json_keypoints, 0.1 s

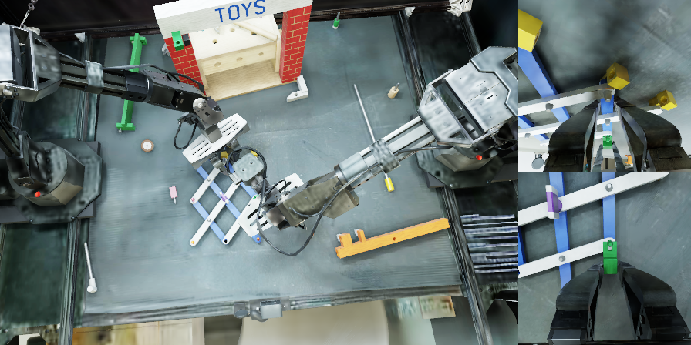R -102 -3 32, 30 20 -93, 57 -82 0, 15. L -5 65 15, -31 -22 -93, 58 -82 0, 14. Camera -290 14 818, 32 -2 -95, -8 -100 -1
{"right": {"points": [-137.5, -27.0, 143.7, -111.9, 11.5, 31.6, -92.1, -17.1, 31.7]}, "left": {"points": [31.7, 90.8, 126.1, 4.3, 51.1, 15.0, -15.2, 78.7, 15.0]}}

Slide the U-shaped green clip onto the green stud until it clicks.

{"right": {"points": [-131.0, -23.7, 143.6, -100.9, 9.0, 31.7, -89.6, -7.4, 31.7]}, "left": {"points": [31.7, 90.7, 126.2, 2.3, 53.9, 15.0, -13.1, 75.8, 15.0]}}
